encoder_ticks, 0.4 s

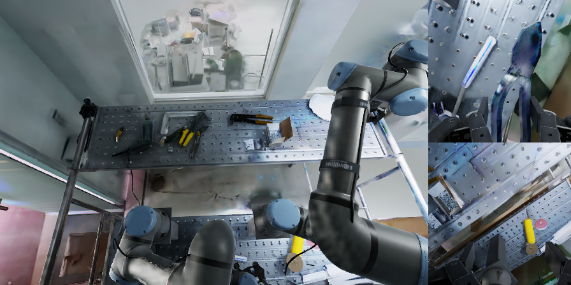R joints -111 -76 -91 -103 90 13, 307 -537 852, 0 0 -100, -57 -82 0, 81. L joints -195 -134 -127 -8 91 -38, -240 -129 270, 1 -1 -100, -92 -39 0, 51. Camera -117 -4 1531, 46 -2 -89, -4 -100 0
786,1182,1010,879,3076,2200,81,-165,519,599,1960,3078,1614,51

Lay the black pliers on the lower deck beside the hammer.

786,1182,1010,879,3076,2200,82,-212,258,640,2180,3078,1614,11
